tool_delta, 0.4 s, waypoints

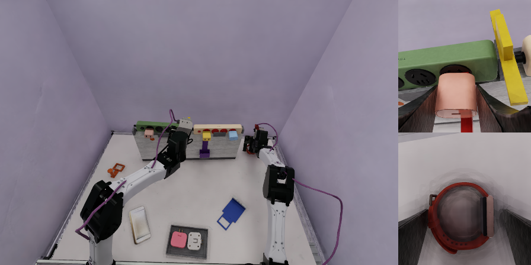R 371 858 691, 13 64 76, 99 0 -17, 86. L -89 612 577, -8 13 99, 96 28 4, 43. Camera 880, 2 72 69, 100 -3 0

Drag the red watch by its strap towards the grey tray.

R503496499501501499501 L495502502499499500457
